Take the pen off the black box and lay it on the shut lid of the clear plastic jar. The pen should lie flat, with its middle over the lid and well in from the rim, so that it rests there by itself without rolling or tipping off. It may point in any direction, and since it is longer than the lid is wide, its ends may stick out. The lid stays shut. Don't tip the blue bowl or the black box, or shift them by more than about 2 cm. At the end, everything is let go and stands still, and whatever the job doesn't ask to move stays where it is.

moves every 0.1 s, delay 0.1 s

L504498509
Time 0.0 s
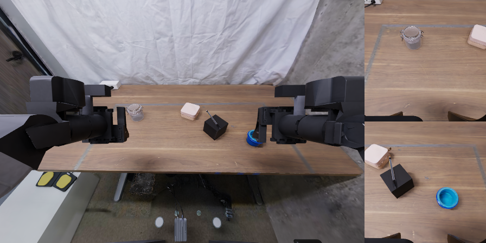C547 R569588313502569573600500498074 L442586314498568573600501501073

L508496517501500501500
L515496529502500501493
L518502535501499502493
L519505537500497501500
L512506525499496501500
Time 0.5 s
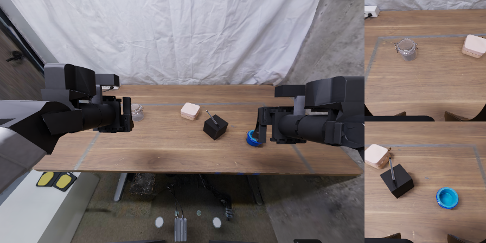C547 R569588313502569573600500498074 L448582323500564577600503497064

L513506525499496501500
L517505528500496501500
L524506535501497501500
L516510524499496501500
L517512523499496501493
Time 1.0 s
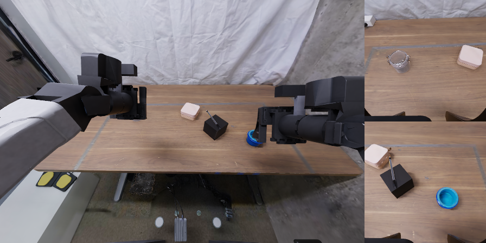C547 R569588313502569573600500498074 L457580335499561579600504498065

L520511526500496501493
L528511532501496500500
L520513522499496500500
L520516521499496500500
L523515523501496500500
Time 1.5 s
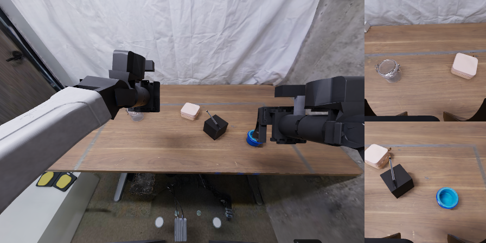C547 R569588313502569573600500498074 L466581344499559581600504499058

L531515528502497500500
L523518519499497501500
L523520518499496501493
L525520520500496501492
L533520523501497500500
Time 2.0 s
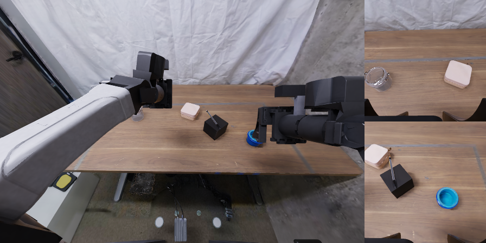C547 R569588313502569573600500498074 L477582353498555584600504499051

L525521516499497500500
L525524514499497500500
L528523516500496500500
L535524518501496500500
L527525512499497501500
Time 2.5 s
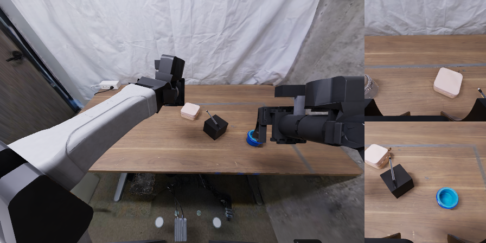C547 R569588313502569573600500498074 L489584360499551586600503500049

L526528510499497501493
L528527512500496500493
L534528515501496500500
L527528509
L528531506499498500500
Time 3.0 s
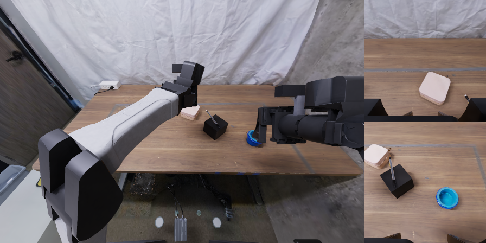C547 R569588313502569573600500498074 L503589364499548588600502500042

L529531507500497500500
L535533509501496500500
L527532505500497500500
L528535502499497501495
L529536502499497500495
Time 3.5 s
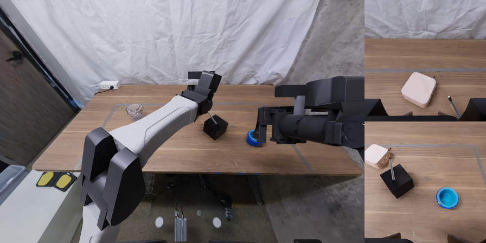C547 R569588313502569573600500498074 L516594366500545590600501500041

L532538504500496500500
L525536501
L525537499499498501500
L524534499
L523533500500497500500
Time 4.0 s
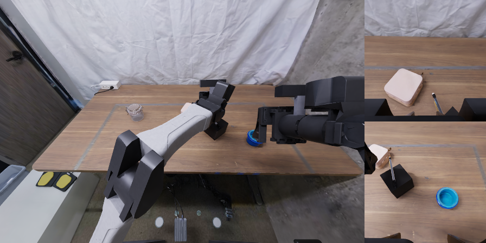C547 R569588313502569573600500498074 L527600366500542591600499500035

L522534498
L518534498499497501500
L514532498499497501500
L510530499499497501500
L508528499499498501500
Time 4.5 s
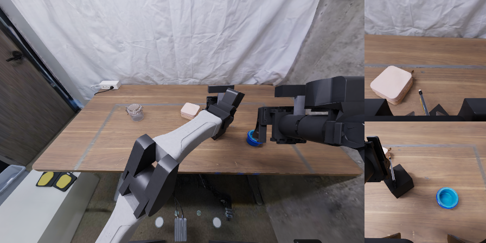C547 R569588313502569573600500498074 L536605365501540592600498500035

L508527499
L508528498498498502500
L508531498497498502500
L508531497497498502500
L505530497497498503500
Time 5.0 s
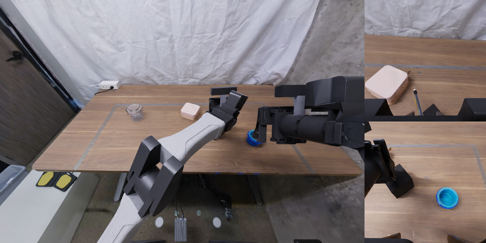C547 R569588313502569573600500498074 L539606365501538592600496501035

L502527498497498503500
L501525499497499503500
L500524499497499502500
L500525499497499502500
L500525499497499503500
L500525499497499503500
L500525499497499503500
L500526499497499503500
L500525499497499503500
L500526499497499503500
L500526499497499503500
L500526499497499503500
L500526499497499503500
L500526499497499503500
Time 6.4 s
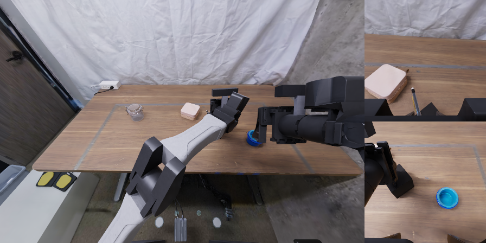C547 R569588313502569573600500498074 L540607365501538593600496501035

L499524498497499503500
L500518498497499502500
L500509498
L500504498
L499502498
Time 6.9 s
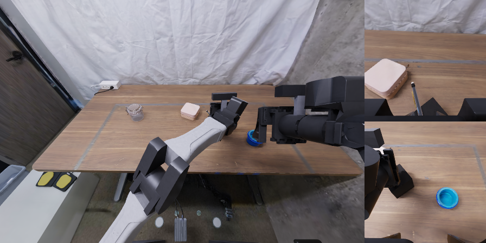C547 R569588313502569573600500498074 L540613365499540592600498502035

L500502498
L500502498
L500502498
L500502498
L500502498
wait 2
L498504498500498501500
L498506498500497502500
L497507498500497502500
L497510498500496503500
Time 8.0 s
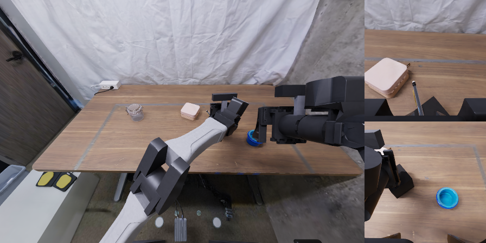C547 R569588313502569573600500498074 L540613364497540592600499504035

L496510498501496503500
L496508499501496502500
L497508499500497502500
L498510500
L498510500
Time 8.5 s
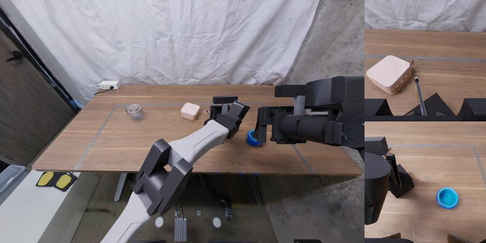C547 R569588313502569573600500498074 L539616364492539592600502508035

L499509500
L499512500499500501500
L499512500
L499515500498500502500
L499517500497500502500
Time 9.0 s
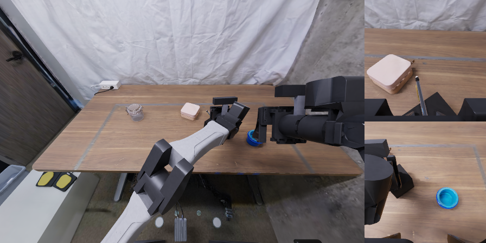C547 R569588313502569573600500498074 L539617364491539592600502508035

L499517500498500502500
L500500500500500500500
hold
hold
hold
L500502500500500500486
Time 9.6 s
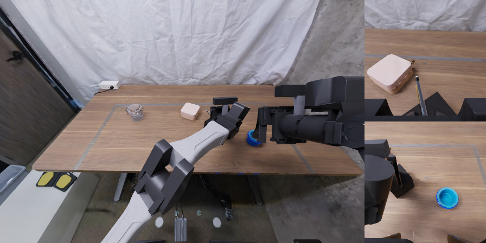C547 R569588313502569573600500498074 L539617364491539592600502509035

L500503500500500500486
L500505500499500501479
L500506499499501501494
L500506500499501501485
L501507499498501500494
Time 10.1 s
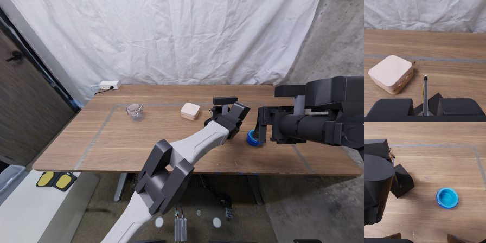C547 R569588313502569573600500498074 L538616364490538592599502510006

L501507499498501500494
L501507500499501500494
L501492500501501499494
L501477500502501497494
L494465505504501495494
L486452510505501494494
L476447516505501493494
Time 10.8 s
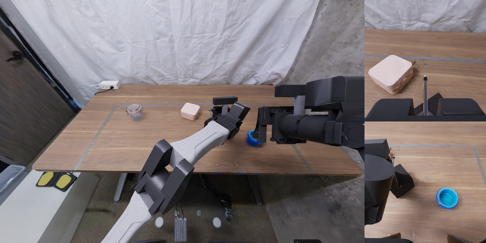C547 R569588313502569573600500498074 L538616364490538592599502510005

L466442522506501493494
L458442525506501493494
L468454517505501496494
L470462513503502497494
L470468513503503498494
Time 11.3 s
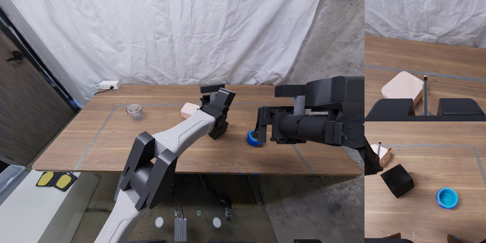C547 R569588313502569573600500498074 L526605373490535593599496513005

L467468514503504498494
L472467511503503498494
L466464512504502498494
L464462512504502498494
L460462513504503498494
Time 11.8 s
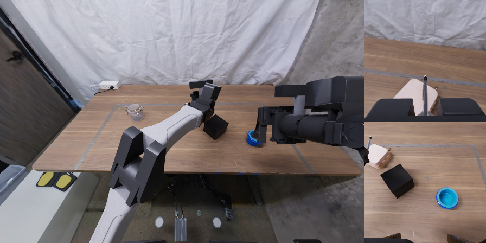C547 R569588313502569573600500498074 L516604378491536593599495512005

L469465509504503498494
L467466508505503499494
L465468507504503499494
L461469508504503500494
L469469506504503499494
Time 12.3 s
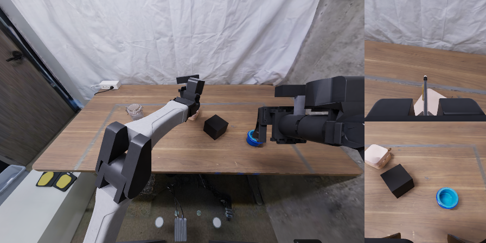C547 R569588313502569573600500498074 L503602384491535593599495512005

L465468506505502499494
L463469504505503500494
L459469505505504500494
L467470503504503500494
L465470502504503500494
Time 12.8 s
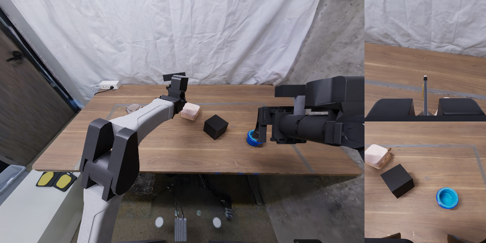C547 R569588313502569573600500498074 L489601388490535593599495512005

L464471501505503501494
L460471501505504501494
L469471499505503501494
L465472498504502501494
L463473497505503501494
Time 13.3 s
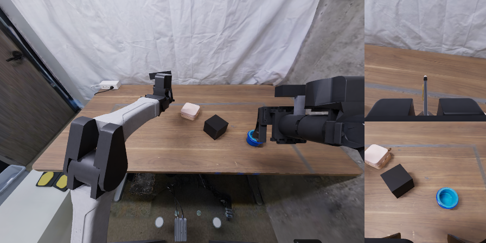C547 R569588313502569573600500498074 L474601390489535593599496513005

L460473497505504501494
L468473497505503501494
L465474496505502502494
L464475494505503502494
L461477493504504503494
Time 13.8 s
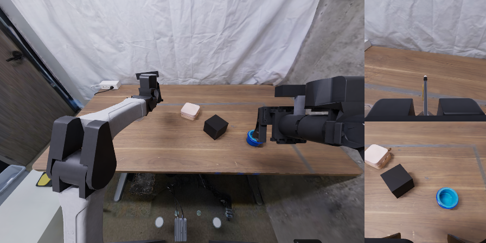C547 R569588313502569573600500498074 L460601391488534593599497513005

L469475494504503502494
L467477493505503502494
L465478491505503502494
L462481490504504503494
L469479492504503503494
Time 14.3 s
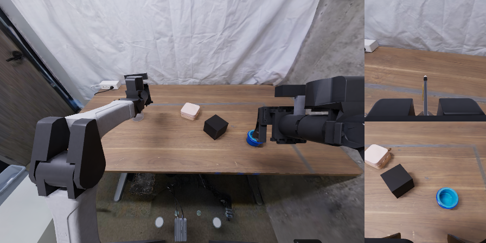C547 R569588313502569573600500498074 L447603391489534593599498513005

L470482491504503503494
L474483490504503503494
L476485489503504502494
L477484490503503502494
L478481491504503502495
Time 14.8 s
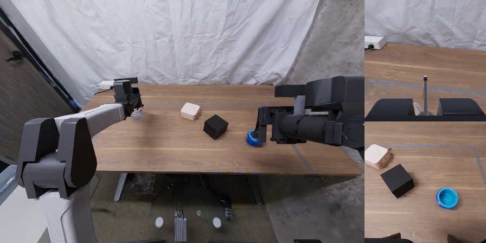C547 R569588313502569573600500498074 L435608389488536593599500512005

L484481493504503502494
L489482493504503502494
L492483493504502502495
L492485493503502502494
L491485493502502502494
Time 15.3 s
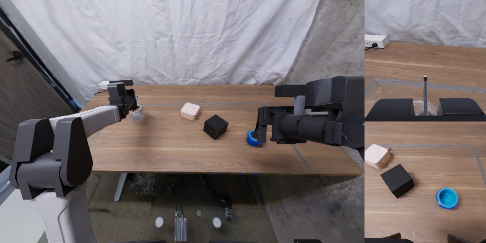C547 R569588313502569573600500498074 L430610388489536593599501512005

L489485494503502502494
L489487494503501501495
L492487494502501501494
L494486494
L496485495503502501495
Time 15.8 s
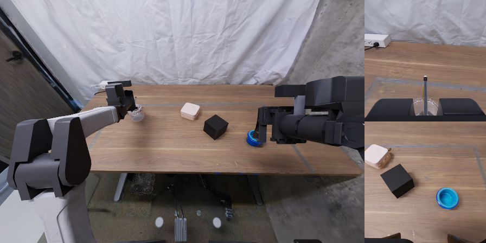C547 R569588313502569573600500498074 L428610388489536592599501512005

L496485495503502501494
L496485494502501501495
L495486494
L495485495503501501495
L495485495503501501495
L495486494
L495486494
L495486494
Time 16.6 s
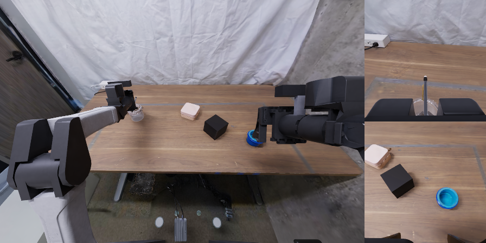C547 R569588313502569573600500498074 L428611388489536593599501511005

L495484495503501501495
L495484495503501501495
L495483496503501502495
L497482496503501502495
L497482496503501501495
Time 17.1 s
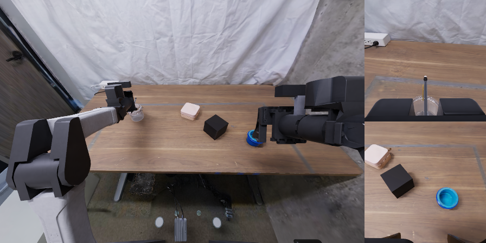C547 R569588313502569573600500498074 L427611387489537592599501511005

L497482497503501501495
L498482497503501501495
L497481497503501501495
L497482497503501501495
L497481497503501501495
L497482497503500501495
L497481497503500501495
L497482497503500501495
L497481497503500501495
L495484497503500501495
L493486497
L493487497502500502495
L494490497
L496493497
L496494497501501501495
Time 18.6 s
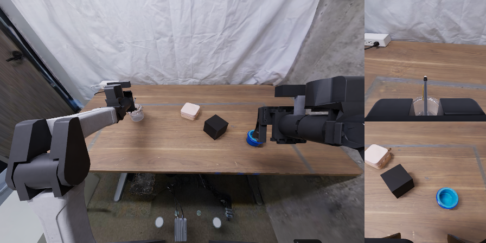C547 R569588313502569573600500498074 L427611387489537592599502511005

L496498497
L496500497499501501495
L497501497
L497504497
L497507497498500500495
L497508497
L497511497
L497514497497500500495
L497515497497501500495
L497518497496501500495
L497520497496500500495
L497521497496500500495
L497523497495500500495
L497524497495500500495
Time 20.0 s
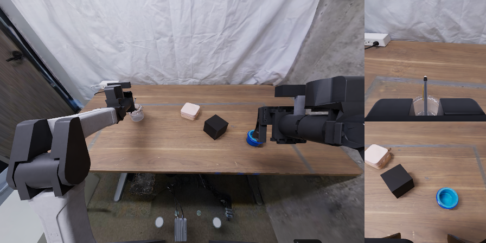C547 R569588313502569573600500498074 L427612387490537592599502510005

L497524497495500500495
L497527497495500500495
L497529496494500500495
L497530496494500500495
L500500500500500500495
hold
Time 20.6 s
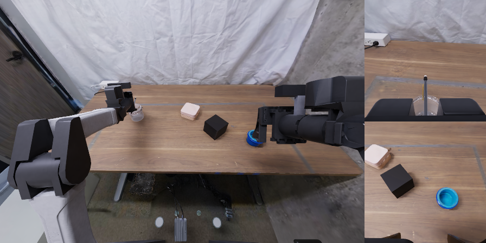C547 R569588313502569573600500498074 L427613387490537592599502510005

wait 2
L500501500500500500514
L500500500500500500511
L500499500500500500521
L500498500500500500508
L500489500502500500508
L500479500504500500500
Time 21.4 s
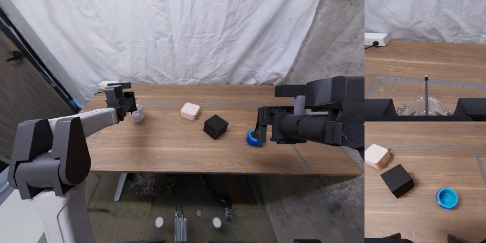C547 R569588313502569573600500498074 L427613387490537592599502510029

L501466494504500500500
L502453488505500501500
L502442479505500501515
L502436472505500500515
L503443468503500500522
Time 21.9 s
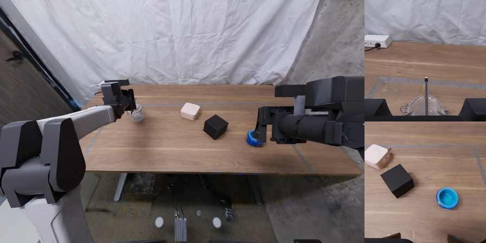C547 R569588313502569573600500498074 L427605384490537592599502510041

L504455467500500500512
L503471473499500500523
L502481480499500500513
L501488487500500500508
L501492490
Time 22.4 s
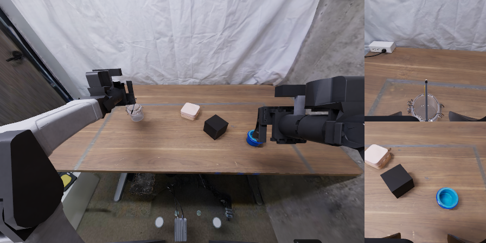C547 R569588313502569573600500498074 L428592375490537592599502510075

L501491492
L501489493
L501487493
L500487493
L500487493
L501487493
L501487493
L501487493
L501487493
L500487493
L500487493
L501487493
L501487493
L500487493
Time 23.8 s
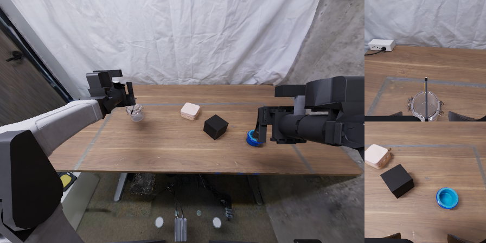C547 R569588313502569573600500498074 L428593374490538592599502510074

L500488495
L500492497
L500498498
hold
hold
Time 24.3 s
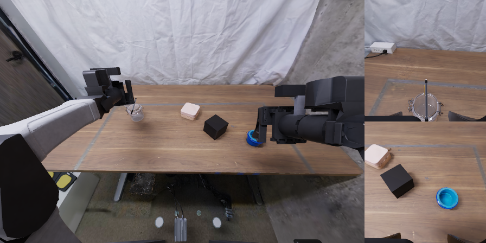C547 R569588313502569573600500498074 L428590373490536593599502510074

L501500498
L501500498
hold
hold
hold
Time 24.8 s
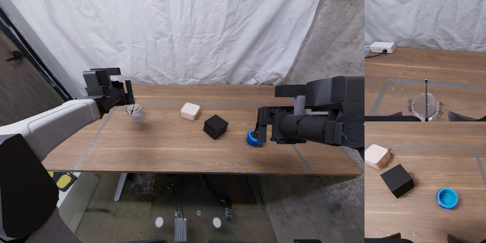C547 R569588313502569573600500498074 L428591373490537592599502510074

L500498499
L500498499
hold
hold
hold
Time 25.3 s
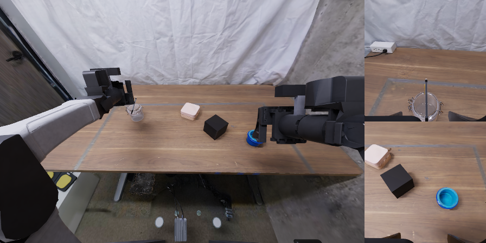C547 R569588313502569573600500498074 L428590373490537592599502510074

hold
hold
hold
hold
hold
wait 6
done
